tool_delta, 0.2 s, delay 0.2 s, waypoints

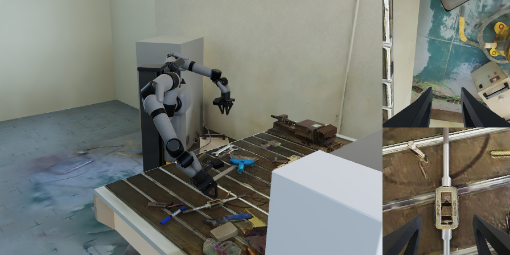R 84 754 1293, 51 83 25, 44 0 -90, 56. L 209 681 2129, 0 100 -1, -78 1 62, 31. Base. Camera 822, 0 34 94, 100 0 0

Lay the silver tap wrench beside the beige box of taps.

R495502499500500500501 L500500500500501500501 B500500499
